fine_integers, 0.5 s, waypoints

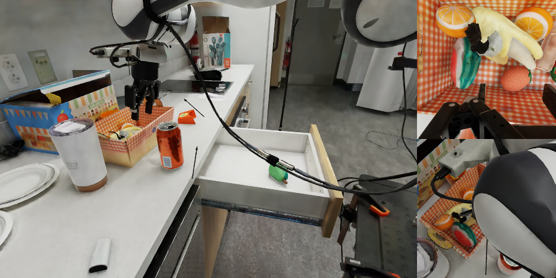R 807 99 311, 19 14 -97, 25 -96 -9, 68. Camera 301 501 547, 49 -73 -47, -84 -54 -3
80746,9903,31105,-29828,-3639,-3144,6795

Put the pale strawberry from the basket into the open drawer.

81484,9058,20863,-30986,-3566,-2129,6783
